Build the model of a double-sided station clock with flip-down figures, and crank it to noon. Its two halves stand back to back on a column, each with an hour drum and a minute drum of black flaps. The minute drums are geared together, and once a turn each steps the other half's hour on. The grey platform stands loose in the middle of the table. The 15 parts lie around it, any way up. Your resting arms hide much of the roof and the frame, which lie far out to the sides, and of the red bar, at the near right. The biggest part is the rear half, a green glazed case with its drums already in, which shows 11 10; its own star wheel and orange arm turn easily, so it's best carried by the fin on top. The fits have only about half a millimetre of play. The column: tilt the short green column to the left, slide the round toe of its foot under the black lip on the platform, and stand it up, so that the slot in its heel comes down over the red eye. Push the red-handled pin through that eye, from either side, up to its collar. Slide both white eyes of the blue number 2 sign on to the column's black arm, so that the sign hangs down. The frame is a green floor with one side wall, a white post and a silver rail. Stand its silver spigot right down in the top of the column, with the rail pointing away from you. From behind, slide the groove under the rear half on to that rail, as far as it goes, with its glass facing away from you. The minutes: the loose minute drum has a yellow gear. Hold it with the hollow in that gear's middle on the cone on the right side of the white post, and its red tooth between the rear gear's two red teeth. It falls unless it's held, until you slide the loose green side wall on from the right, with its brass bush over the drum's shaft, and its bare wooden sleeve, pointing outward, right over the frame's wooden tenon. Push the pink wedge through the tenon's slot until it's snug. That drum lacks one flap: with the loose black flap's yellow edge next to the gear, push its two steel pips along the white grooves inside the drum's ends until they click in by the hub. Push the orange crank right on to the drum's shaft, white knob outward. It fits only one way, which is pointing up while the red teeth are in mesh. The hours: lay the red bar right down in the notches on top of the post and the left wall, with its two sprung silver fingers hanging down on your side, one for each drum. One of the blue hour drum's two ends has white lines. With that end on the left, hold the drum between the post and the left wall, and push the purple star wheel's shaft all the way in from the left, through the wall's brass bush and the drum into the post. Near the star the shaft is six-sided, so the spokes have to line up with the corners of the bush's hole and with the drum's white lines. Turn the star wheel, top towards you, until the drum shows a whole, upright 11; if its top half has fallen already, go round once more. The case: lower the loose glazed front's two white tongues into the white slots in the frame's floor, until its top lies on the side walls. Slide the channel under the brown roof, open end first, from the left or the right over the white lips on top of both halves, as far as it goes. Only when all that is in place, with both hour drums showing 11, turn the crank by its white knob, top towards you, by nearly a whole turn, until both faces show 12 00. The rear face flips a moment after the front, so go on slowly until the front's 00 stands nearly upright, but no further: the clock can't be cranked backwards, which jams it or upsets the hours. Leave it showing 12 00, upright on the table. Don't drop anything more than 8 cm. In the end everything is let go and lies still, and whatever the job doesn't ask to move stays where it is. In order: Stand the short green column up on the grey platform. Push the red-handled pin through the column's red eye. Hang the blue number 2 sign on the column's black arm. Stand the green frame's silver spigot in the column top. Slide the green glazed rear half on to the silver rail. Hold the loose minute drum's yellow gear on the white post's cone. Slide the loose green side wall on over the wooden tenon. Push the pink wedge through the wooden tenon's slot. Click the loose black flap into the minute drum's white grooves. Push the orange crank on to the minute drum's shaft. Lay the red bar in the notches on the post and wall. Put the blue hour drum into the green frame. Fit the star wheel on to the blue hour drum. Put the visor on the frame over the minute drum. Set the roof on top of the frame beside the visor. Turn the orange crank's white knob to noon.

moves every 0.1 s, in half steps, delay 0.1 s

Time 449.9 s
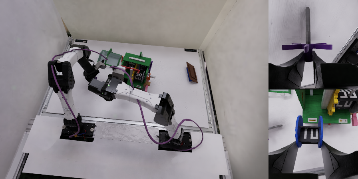C562 R484683355522559578596502472052 L434717377537589473534461415018

R507486498 L499520485492504499490
R507486498 L499520485492502499490
R505488498 L501514485494502498490
R505492498 L502510484494500498490
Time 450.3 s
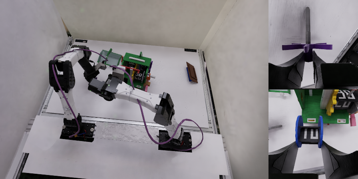C562 R484682355522559578596501472052 L434718377536589472533460414018

R503496499 L502508482492500497490
L502508482492500497490
L502506482492500497490
L502506482492500497490
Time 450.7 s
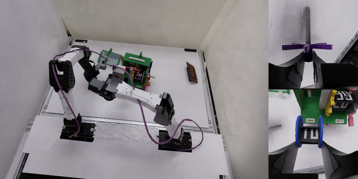C562 R485682355523559577596499472052 L434719378536589472532460414018

L502506484492500497490
L502504488
L503500492
L502498494
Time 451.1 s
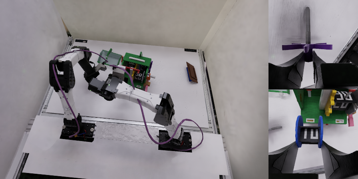C562 R485682355523559577596499472052 L433720376536588470532458415018

L504498495
L504498495
L504498495
L504498495
L503498497
hold
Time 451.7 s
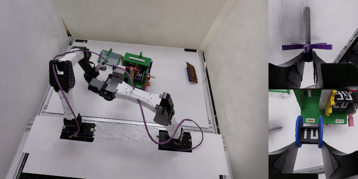C562 R485682355523559577596499472052 L434720376537588470532457415018

hold
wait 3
L500504500
L500508500
L502514501
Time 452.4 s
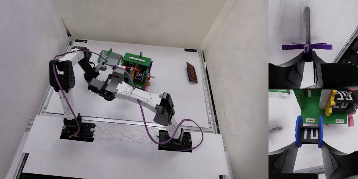C562 R485682355523559577596499472052 L434720375537587469532456416018

L501516503
L502514505
L503512510
L503508510
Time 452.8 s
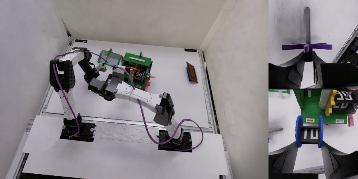C562 R485682355523559577596499472052 L434721374537587467532455417018

L503508510
L503506510
L503506510
L502506507
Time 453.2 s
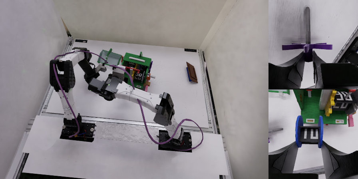C562 R485682355523559578596499472052 L434721374537587468532456416018

L502504505
L501502503
L500500500
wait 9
L500500500500500500523
L500500500500500500523
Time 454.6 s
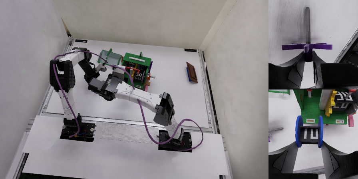C562 R485682355523559578596500472052 L434722375537587469532456416018

L500500500500500500521
hold
L500496500
L500496500
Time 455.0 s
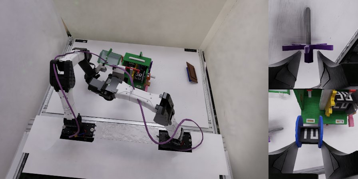C562 R485682355523559578596500472052 L434722375537587469532457416040

L500496500
L500496500
L500496500
L492472510
L485450518
L478430526
L471428521
L473452503491500501500
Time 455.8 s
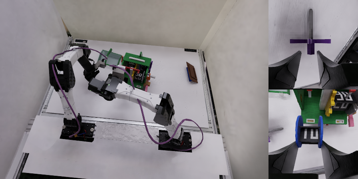C562 R485682355523559578596500472052 L433715380538588473532460414040

L480478491489502502500
L480498478489488494500
L475504480492474487500
L471506485496462482500
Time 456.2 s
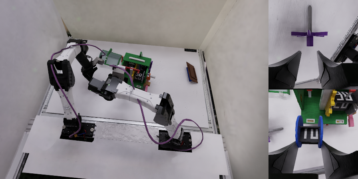C562 R485682355523559578596500472052 L431711380540587471533457416040

L471502492502454477500
L478492501509450476500
L484488503511450474500
L485488507513450475500
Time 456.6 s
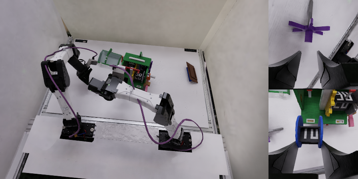C562 R485682355523559578596500472052 L426713376554581476546448428040

L485492507511450474500
L485494507511448474500
L484492509511448474500
L486492510513448477500
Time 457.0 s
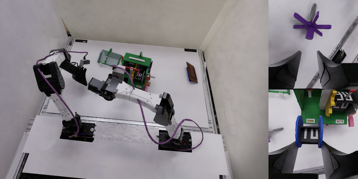C562 R485682355523559578596500472052 L423714374567574492557443441040

L487490512513448477500
L489490513513448477500
L491490514513448475500
L493490514513448475500
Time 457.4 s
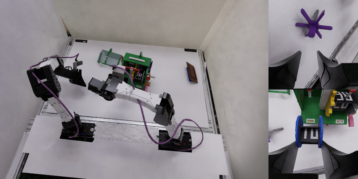C562 R485682355523559578596500472052 L422714372574567510563436456040

L497490514513448475500
L499490515513448475500
L500488517515448476500
L498488518515448476500
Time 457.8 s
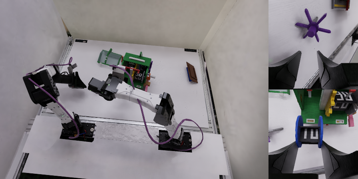C562 R485682355523559578596500472052 L422715370576558528564428473040

L497488520514446478500
L494488521516446478500
L494486523516446478500
L491484526516448478500
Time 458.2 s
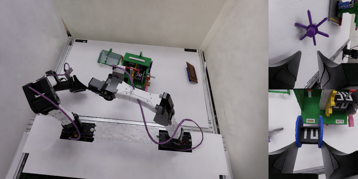C562 R485682355523559578596500472052 L424716368572550548561421490040

L488482528516448478500
L487482525518448479500
L485480524518446479500
L482474527519460488500
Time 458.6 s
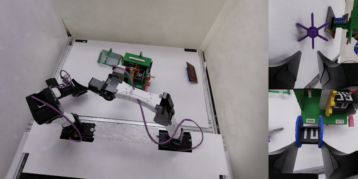C562 R485682355523559578596500472052 L426718366563543565552415506040

L477470534518474496500
L472472537518486504500
L476482525515490505500
L481488519512492507500
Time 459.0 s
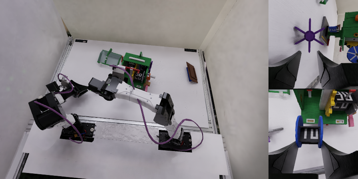C562 R485682355523559578596500472052 L426715368558537573545411509040

L481490517512494509500
L487494512510496508500
L491498507506498506500
L494500504504498506500
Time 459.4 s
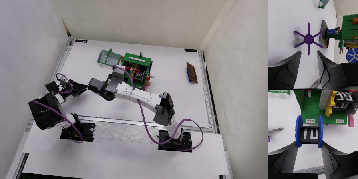C562 R485682355523559578596500472052 L424714370556535575546412506040

L495502502
L497504501
hold
hold
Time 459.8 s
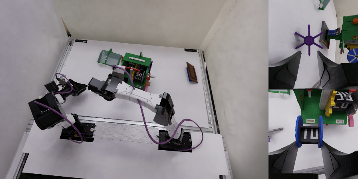C562 R485682355523559578596500472052 L423714370555534576547412505040

hold
hold
L507504505
L513510511
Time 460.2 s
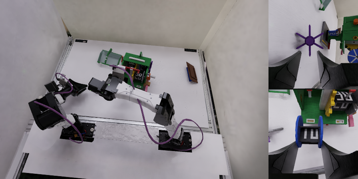C562 R485682355523559578596500472052 L423714371554535577548412506040

L521512518
L526514522
L525514524
L523512525
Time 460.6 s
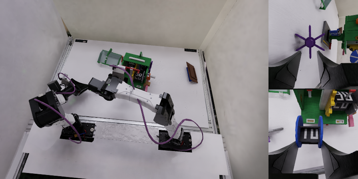C562 R485682355523559578596500472052 L426716372555535576549413505040

L513506522
L514506520
L512504519
L515508516
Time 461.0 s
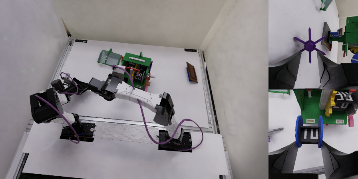C562 R485682355523559578596500472052 L428717375554535576549413505040

L515508516
L515508516
L515508516
L514506514
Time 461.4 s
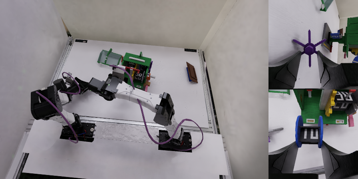C562 R485682355523559578596500472052 L431719376555535576549413505040

L509504512
L505502508
L504502506
L505502504
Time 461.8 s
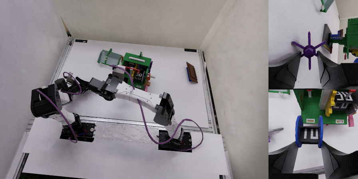C562 R485682355523559578596500472052 L431719378554535577549413505040

L506502502
L508502503
L506502502
hold
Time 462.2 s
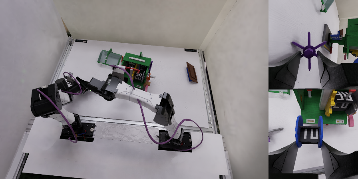C562 R485682355523559578596500472052 L432719378554535576549413505040

hold
hold
hold
L499498502502502501460
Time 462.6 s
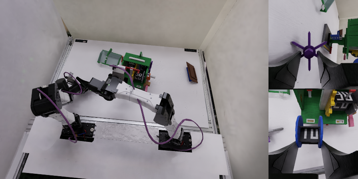C562 R485682355523559578596500472052 L432719378554535576548412506040

L499500502502502501460
L499500502502502501475
L500502500499502502483
L500500500499502502483
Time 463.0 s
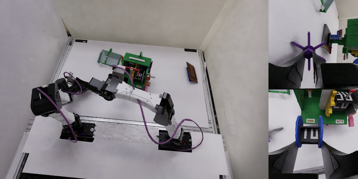C562 R485682355523559578596500472052 L432719378555535576548412505018

L500500500499502502483
hold
hold
hold
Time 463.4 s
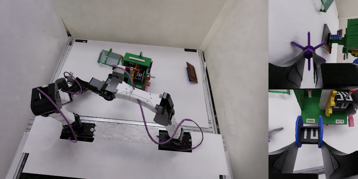C562 R485682355523559578596500472052 L432719378555535576548412506018

hold
hold
hold
R505508515500508500490 L500472500
